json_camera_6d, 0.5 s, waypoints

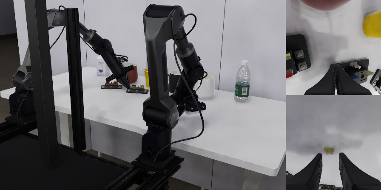R 118 69 1283, -22 72 66, -89 13 -44, 27. L -69 -42 1632, 50 80 35, 87 -42 -26, 0. Camera 500, 0 -95 -32
{"right": {"position": [0.118, 0.069, 1.283], "rotation": [0.400, 0.684, -0.610, -0.890, 0.131, -0.437], "gripper": 0.027}, "left": {"position": [-0.069, -0.042, 1.632], "rotation": [0.064, -0.431, 0.900, 0.866, -0.425, -0.265], "gripper": 0.000}}

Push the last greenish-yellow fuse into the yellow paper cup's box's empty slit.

{"right": {"position": [0.119, 0.077, 1.286], "rotation": [0.396, 0.681, -0.616, -0.890, 0.119, -0.440], "gripper": 0.028}, "left": {"position": [-0.068, -0.045, 1.633], "rotation": [0.058, -0.442, 0.895, 0.861, -0.432, -0.269], "gripper": 0.000}}
